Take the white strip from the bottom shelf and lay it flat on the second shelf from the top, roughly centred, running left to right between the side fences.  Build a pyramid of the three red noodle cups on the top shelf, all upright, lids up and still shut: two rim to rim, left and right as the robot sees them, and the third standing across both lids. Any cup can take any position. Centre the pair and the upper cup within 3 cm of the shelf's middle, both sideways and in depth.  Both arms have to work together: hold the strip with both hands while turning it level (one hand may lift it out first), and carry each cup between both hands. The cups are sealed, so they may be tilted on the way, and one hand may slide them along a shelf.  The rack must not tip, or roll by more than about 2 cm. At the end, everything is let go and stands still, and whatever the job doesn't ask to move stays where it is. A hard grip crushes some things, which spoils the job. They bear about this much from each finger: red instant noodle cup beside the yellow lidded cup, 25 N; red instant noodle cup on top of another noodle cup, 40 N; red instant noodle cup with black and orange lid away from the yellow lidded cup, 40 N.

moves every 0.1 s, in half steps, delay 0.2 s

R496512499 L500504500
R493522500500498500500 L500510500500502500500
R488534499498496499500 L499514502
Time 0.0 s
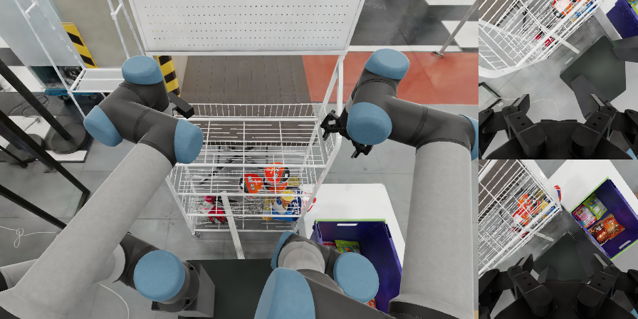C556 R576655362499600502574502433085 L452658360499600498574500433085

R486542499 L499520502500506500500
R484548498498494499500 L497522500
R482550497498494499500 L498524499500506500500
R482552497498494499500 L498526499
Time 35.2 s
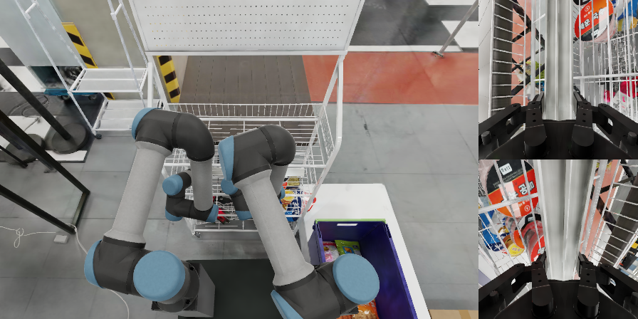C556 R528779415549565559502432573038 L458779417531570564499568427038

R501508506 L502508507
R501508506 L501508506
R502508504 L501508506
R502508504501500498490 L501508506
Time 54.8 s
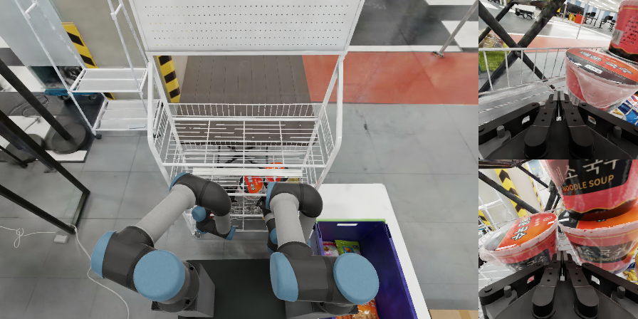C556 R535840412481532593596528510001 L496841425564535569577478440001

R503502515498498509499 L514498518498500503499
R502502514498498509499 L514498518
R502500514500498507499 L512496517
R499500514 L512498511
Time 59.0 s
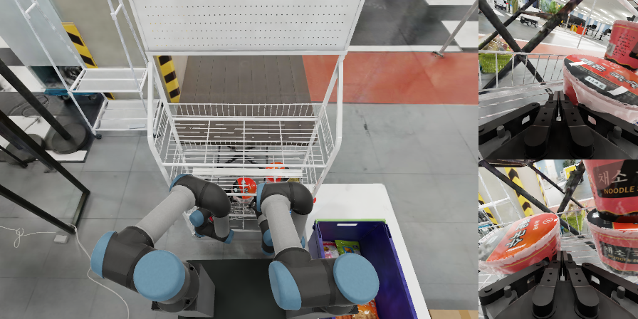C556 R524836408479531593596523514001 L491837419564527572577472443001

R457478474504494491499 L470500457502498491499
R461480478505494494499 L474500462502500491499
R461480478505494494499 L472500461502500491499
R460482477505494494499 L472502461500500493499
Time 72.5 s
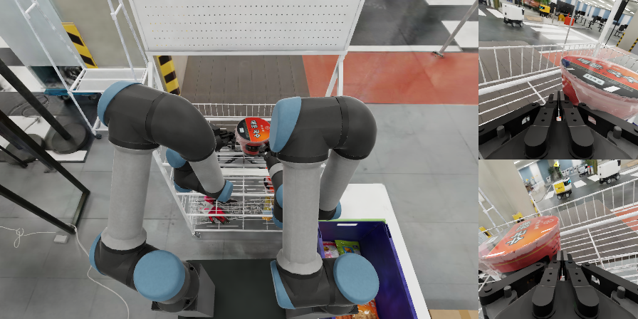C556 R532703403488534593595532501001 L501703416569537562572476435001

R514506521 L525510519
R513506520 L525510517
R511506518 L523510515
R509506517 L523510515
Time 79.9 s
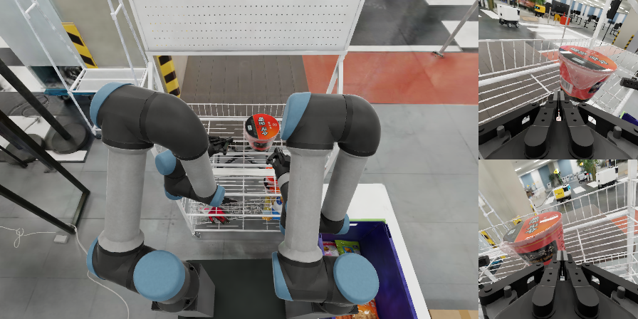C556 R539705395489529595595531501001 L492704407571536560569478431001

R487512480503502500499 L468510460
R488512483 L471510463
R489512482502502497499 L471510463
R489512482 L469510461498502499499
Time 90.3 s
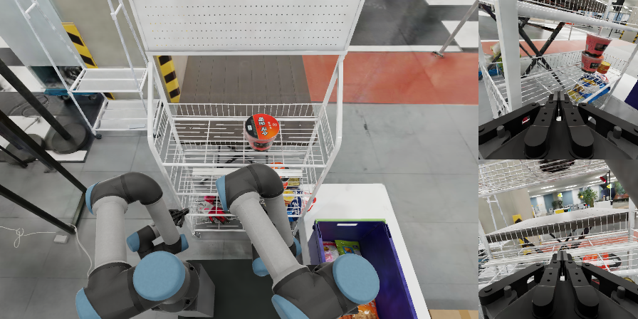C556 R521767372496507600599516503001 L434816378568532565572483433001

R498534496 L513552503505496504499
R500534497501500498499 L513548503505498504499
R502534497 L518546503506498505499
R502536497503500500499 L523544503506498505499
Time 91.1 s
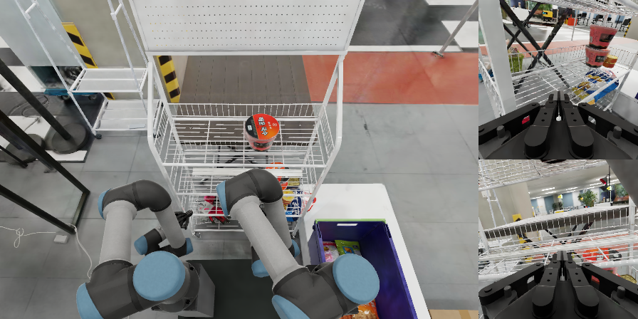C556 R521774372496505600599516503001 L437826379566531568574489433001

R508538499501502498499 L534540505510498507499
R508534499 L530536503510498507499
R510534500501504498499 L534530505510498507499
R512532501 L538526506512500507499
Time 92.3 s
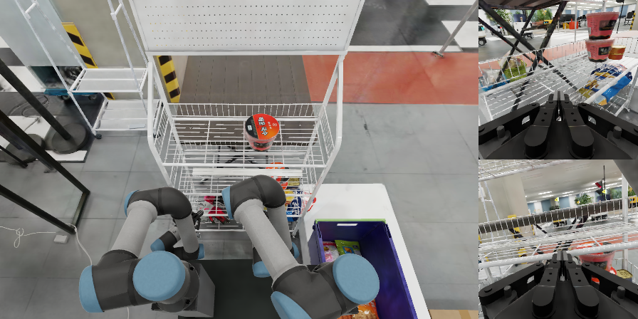C556 R525785373500502600599516500001 L450835384562526574575507434001

R520526507 L544508511514502508499
R521526506502504501499 L545506514514502508499
R522528507 L546506515516502509499
R522528507500504503499 L546504515517502508499
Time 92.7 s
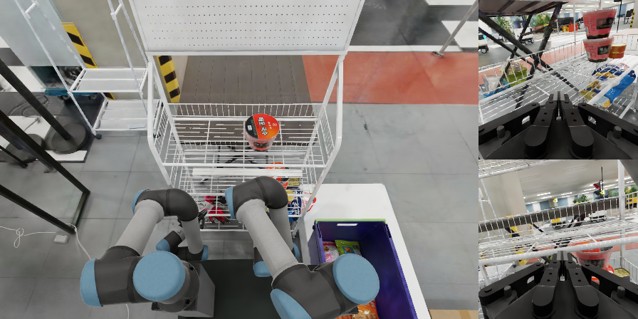C556 R527787374501501600599517499001 L455836386562523575574513434001

R522528507 L546504515517502508499
R521526506500504503499 L543504513515502507499
R520524507 L543504513514502508499
R520524507502504501499 L543502513514502508499
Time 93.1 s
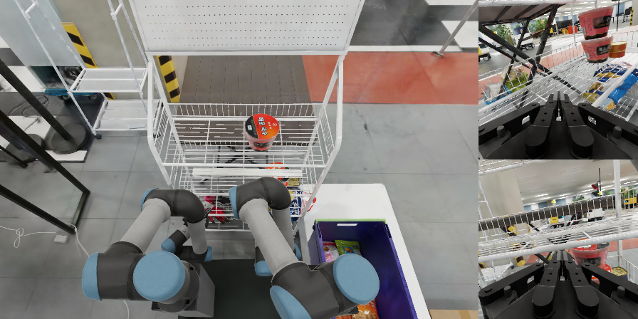C556 R530790375502500600598517498001 L461836388562520576573520435001

R521524509502504501499 L543500516514502508499
R521524509 L543498516513502510499
R521524509500504503499 L545498517513502510499
R523524510 L545496517513502510499
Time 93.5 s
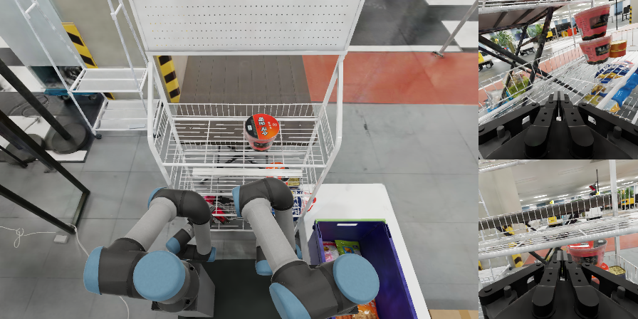C556 R532792376504499600598518496001 L465836390562518576572526436001

R523524510499506502499 L545496517514502508499
R521522509 L541496516512502507499
R521520509 L541496516512502507499
R521520509500504503499 L541496516511502508499
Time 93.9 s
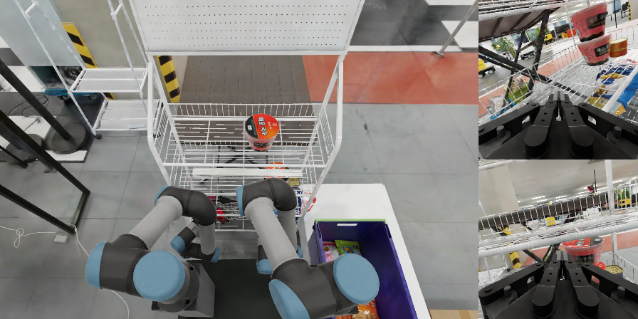C556 R534794378505499600598519495001 L471836393562516577570532437001

R521520509 L542494517511502508499
R522520511500504503499 L542494517510502510499
R522520511 L544490518513502510499
R522518511502504501499 L544488521513502510499
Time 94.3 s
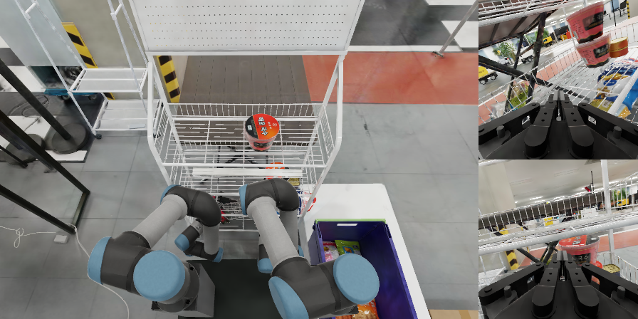C556 R537796379507499600598519493001 L475835395562515577569537438001

R522518511 L546488522513502510499
R520518510502504501499 L541488522511502508499
R520518510 L541488522511502508499
R520516513 L543486523511502508499
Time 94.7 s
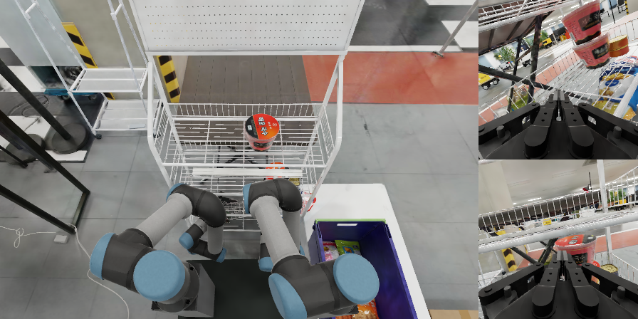C556 R539798381509498600598520492001 L480834398562514577567543439001

R520516513500504503499 L543486523511502508499
R520516513 L545486524511502508499
R520516513 L545486524510502510499
R520516513500504503499 L545486524510502510499
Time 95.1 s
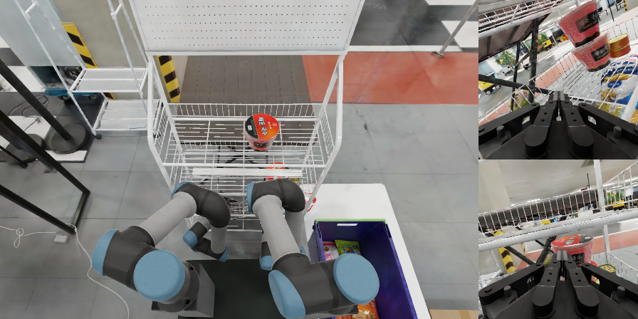C556 R541799382510497599597521491001 L485833400562513577564548440001

R522516514 L545486524510502510499
R520514513 L541486522510500510499
R520514513500504503499 L541486522510500510499
R520514513 L541486522511500508499
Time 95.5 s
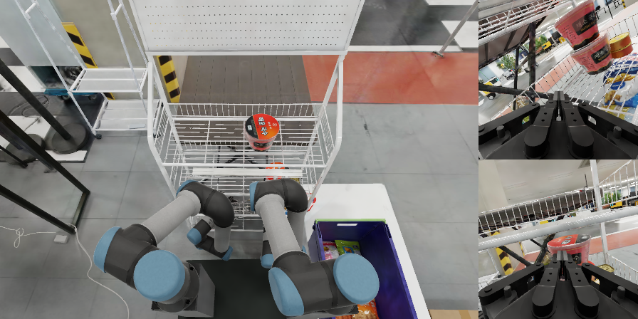C556 R544800384511497599597522490001 L490831403562512577562553442001

R519514515 L543486523510500510499
R519514515500504503499 L543486523510502510499
R519514515 L545484524510502510499
R519514515502504501499 L546484522510502510499
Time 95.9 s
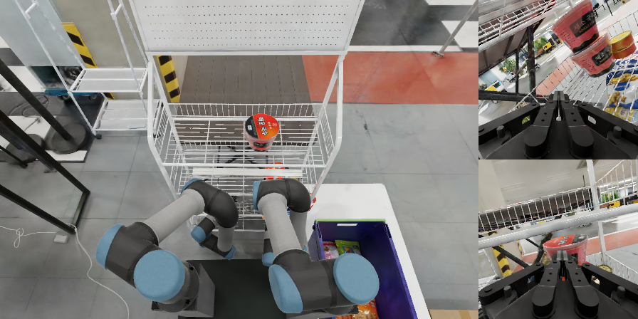C556 R546801387513496599597523488001 L496830406562511578559558445001

R521514516 L546484522511502508499
R520514513502504501499 L541486522511500508499
R520514513 L541486522511500508499
R517514513500504503499 L543484523510500510499
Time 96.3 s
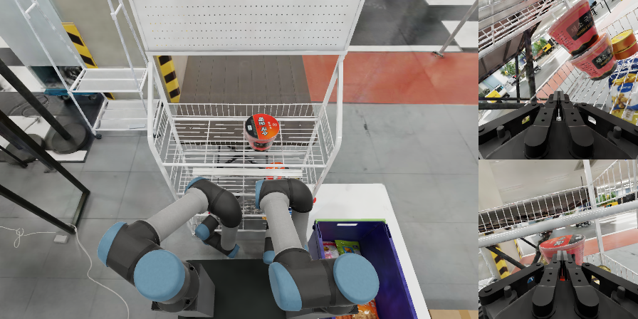C556 R549802389514496599596523487001 L501828408562511578556563447001

R517514513 L544484521510500510499
R519514515500504503499 L546484522510500510499
R519514515 L546484522510500510499
R519514515500504503499 L546484522508500509499
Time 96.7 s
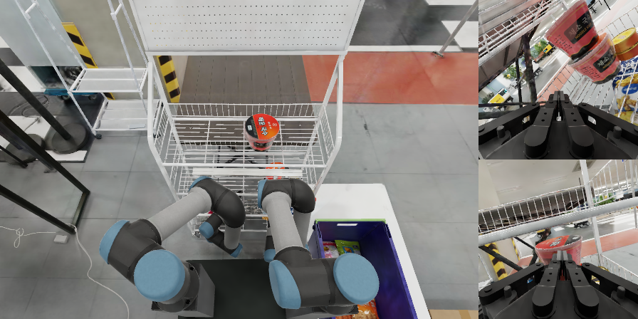C556 R551803390516495599596524486001 L505827411561510578554567449001

R519512515 L544484521508502509499
R517512513499504502499 L541484522508502509499
R516512512499504502499 L540484520508502509499
R514512511 L538484519508500509499
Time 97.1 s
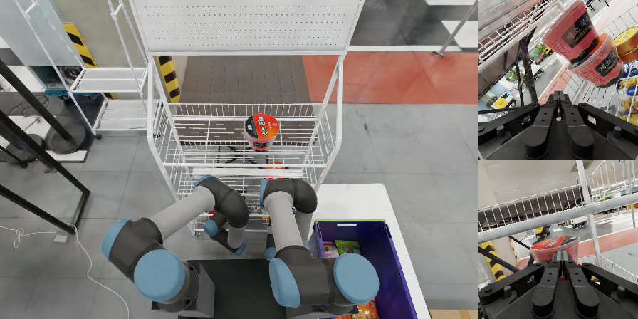C556 R553804393517495598596525484001 L510825413561510579551571452001

R513512510502504501499 L535486517508500506499
R511512508 L533486515508500506499
R511510508 L530488513506500505499
R510510507499504502499 L527488513506500505499
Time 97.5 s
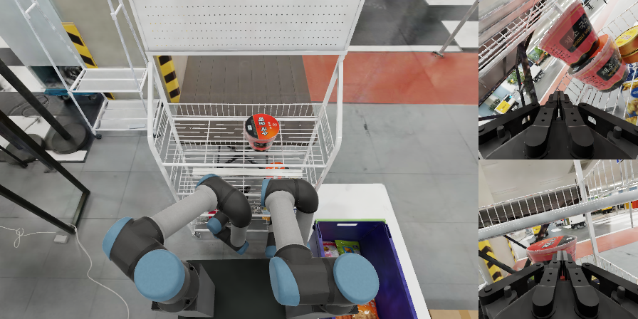C556 R555805394519494598595525483001 L514823415561510579549574454001

R509510504 L524490511505500504499
R509510504 L523490510505500504499
R508508503 L521492509
R506506505502502501499 L518492509505500504499
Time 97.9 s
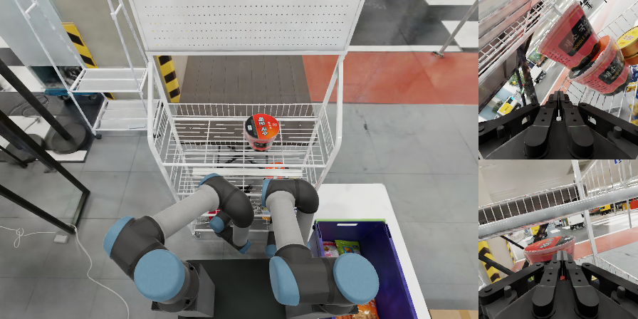C556 R556806395520494598595525482001 L517822417561509579547576455001

R506506505 L517492508
R505506504 L517492508
R506508502 L515494507503500502499
R504508501 L514494505
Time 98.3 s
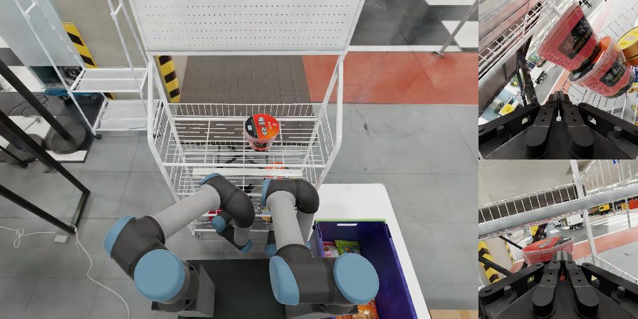C556 R556806396521494598595526482001 L519821418560509579546578457001

R504508501 L514494505
R504508501 L512494504503500502499
R503506500 L512494504
R503506500499502502499 L511494506
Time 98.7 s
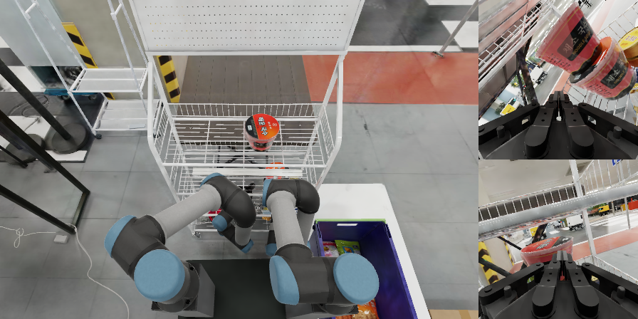C556 R557806397521493598595526482001 L520821418560509579545578457001

R503506500 L511494506
R503506500 L511496506
R503506500 L511496506502500501499
R503506500 L510496503
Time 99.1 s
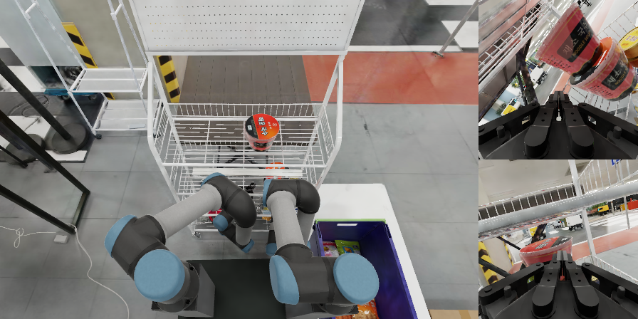C556 R558806397522493597595526481001 L521821419560508579544579458001

R502504501 L510494503
L510494503503500502499
R502502501 L509494504
L508496503
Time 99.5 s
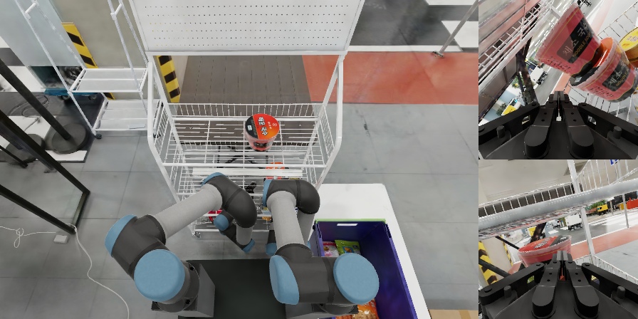C556 R558807397522494597594527480001 L522820419560508579544579458001

L506498502
L504498501
L504498501
hold
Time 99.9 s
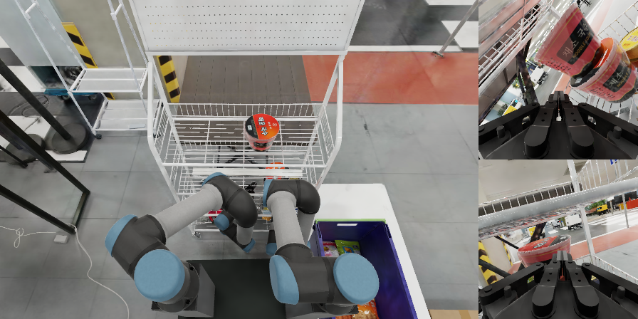C556 R558807398522494597594527480001 L523820420560508580543580459001

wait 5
R506506492499502502499 L501504506500496503499
R511512483495502504499 L503510512502492507499
R517518475494504505499 L504514518506490509499
R521522476492504507499 L511512526506490512499
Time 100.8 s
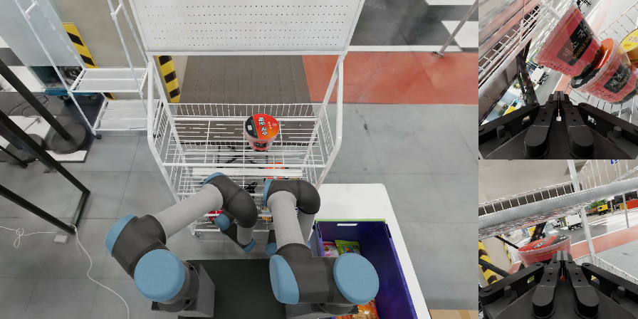C556 R558807397522494597594527480001 L523820420560508580543580459001

R524524478494506508499 L515510529507490513499
R522524484494506508499 L517508528507492513499
R521520496497506508499 L521502529506496512499
R520516507499506504499 L522496527506502509499
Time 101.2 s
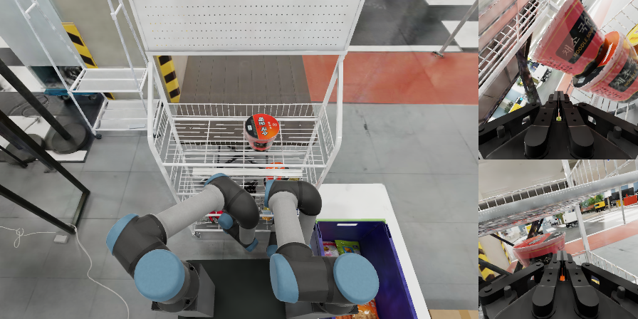C556 R560810395524497597593528478001 L525820423556508582542583463001

R518512516502506504499 L525492527506504509499
R517508528503506502499 L527486528505510506499
R516506532503506502499 L528482529505512504499
R515504537504506501499 L527478531506514502499
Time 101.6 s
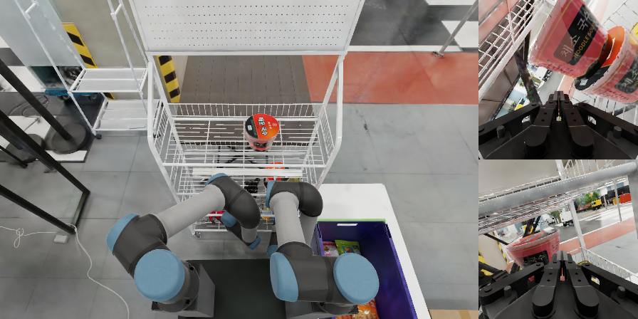C556 R563812395526498596592530476001 L528820427556508583538586466001

R514502541504506501499 L526476532504518501499
R515500547506506499499 L523476533506520499499
R513498545506506499499 L520478533506520499499
R512496547506506499499 L519478532506522499499
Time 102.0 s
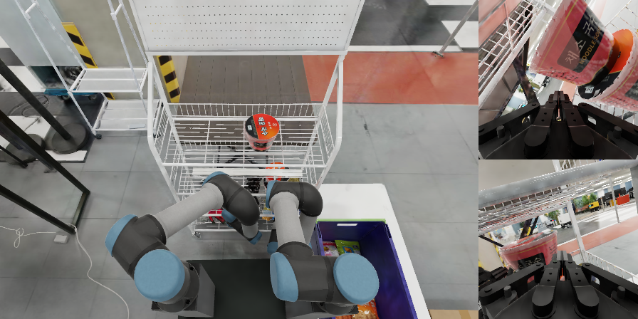C556 R564812399528497596591531474001 L531817430560507580535587465001

R510492546506506499499 L514480531506522499499
R509492544504504501499 L511482528506522499499
R508490542504504501499 L511484526504520498499
R507490540504504501499 L507486523504518498499
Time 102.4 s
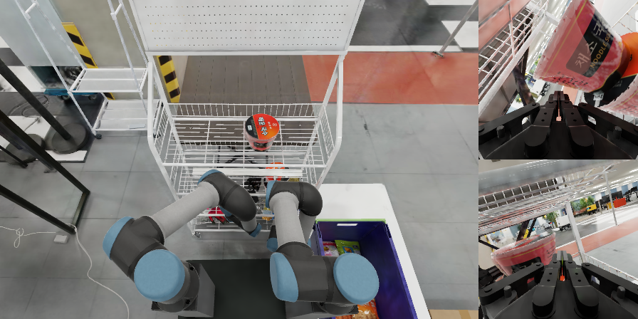C556 R566813404531495595591531472001 L534815434568505573532588464001

R506490538 L505488519504516498499
R506492535 L504492518503516500499
R506492532504502501499 L502496514503514500499
R504492528 L502498511503512500499
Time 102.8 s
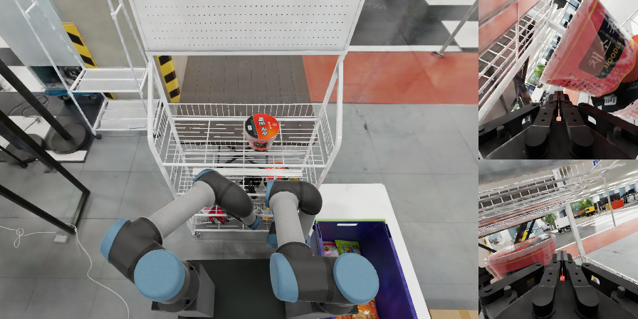C556 R567812407532494594590532471001 L536812437573503568530588464001

R505492526 L500500510501512498499
R505492524503502500499 L500502507500510500499
R503492522 L499504504500508500499
R501494521 L500506503
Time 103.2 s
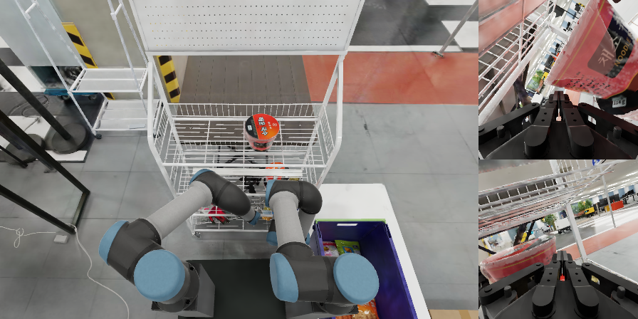C556 R567812410533493594590532471001 L537811439577502564529589464001

R500494520 L500508500
R498494519 L501510498
R497494518 L501512498
R498494516 L500512497
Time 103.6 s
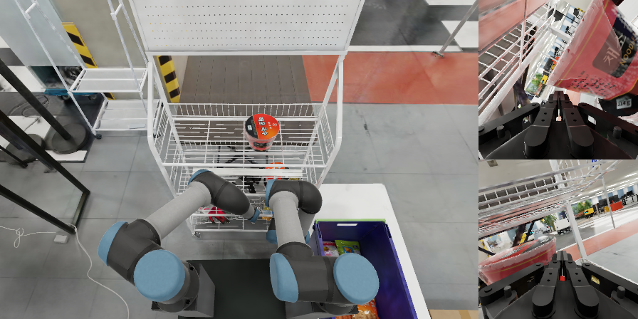C556 R568812412533492594590532471001 L537810440578501562528589463001

R496494515 L501512496
R496494515 L501512496
R496494515 L502512494
R495494514 L503510492
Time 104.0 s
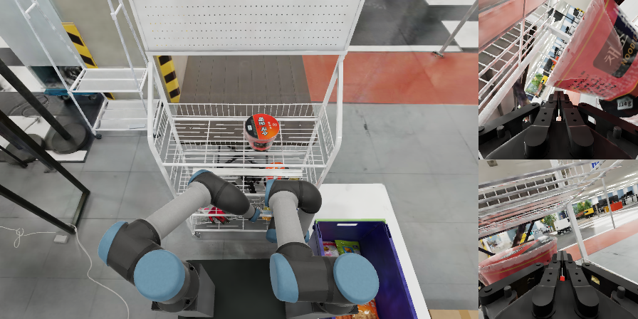C556 R568812413533492594590532471001 L538810441578501562528589463001

R495494514 L502510491
R493494512 L503510490
R493494512 L503510490
R493494512 L503510490
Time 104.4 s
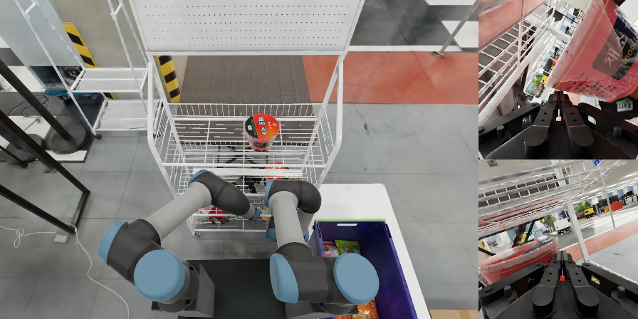C556 R567812414533492594590532471001 L539810440578501562528589463001

R493494512 L501510488
R494494511 L500510490
R494496511 L500510490
R496496509 L499510492
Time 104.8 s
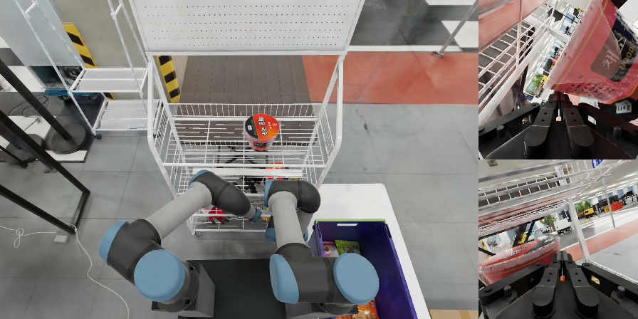C556 R567812415534492594590532470001 L539810440578501562528589463001

R496494509 L499510492
R497496508 L500510490
R495496506 L500510490
R495496506 L500510490
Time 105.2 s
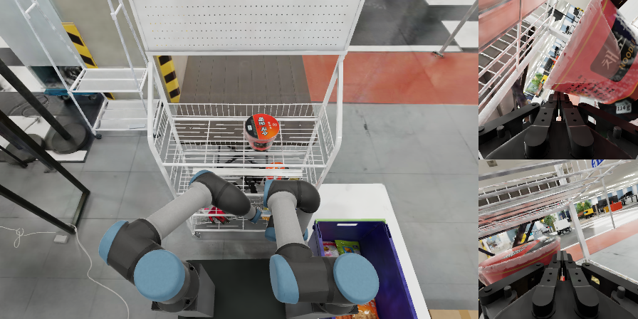C556 R567812415534492594590532470001 L539810440578501563528589463001

R495496506 L500510490
R490492503501496498499 L492506481497496500499
R484488498501492498499 L483504472498492499499
R478484496500488497499 L477502465498488499499
R476484495500486497499 L475500463497488498499
R473484492500486497499 L474502462497490498499
R472484491500486497499 L472502461497490498499
R470486490498486496499 L470502460496490495499
